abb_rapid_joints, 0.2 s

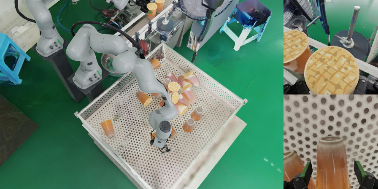R joints -70 73 -30 -76 44 135 1, -41 -908 -143, 1 3 -100, -90 44 0, 88. L joints -15 52 -15 -82 -93 157 125, 735 -188 89, 42 -74 -53, -87 -50 1, 79. Camera -459 -1096 1399, 36 30 -88, 65 -76 0
T_ROB_R: MoveAbsJ [-69.8,73.0,-29.9,-76.1,44.4,134.8,1.4], vmax, fine, tool0;
T_ROB_R: g_MoveTo 87.6;
T_ROB_L: MoveAbsJ [-14.6,52.3,-14.7,-82.3,-92.6,157.2,124.6], vmax, fine, tool0;
T_ROB_L: g_MoveTo 79.0;

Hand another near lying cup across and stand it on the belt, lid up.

T_ROB_R: MoveAbsJ [-71.0,77.1,-29.1,-72.0,44.9,135.5,1.8], vmax, fine, tool0;
T_ROB_R: g_MoveTo 87.3;
T_ROB_L: MoveAbsJ [-14.7,53.4,-14.8,-81.4,-92.7,157.3,124.9], vmax, fine, tool0;
T_ROB_L: g_MoveTo 43.3;
